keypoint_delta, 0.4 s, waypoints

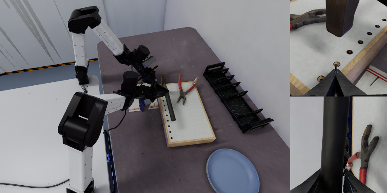R 97 584 428, 97 20 13, -21 98 4, 21. L 60 649 519, 65 40 -64, -69 -4 -72, 0. Camera 719, 0 82 57, 100 0 0

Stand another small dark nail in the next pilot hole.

R500499501495521500503481498 L512499488503495500497493492
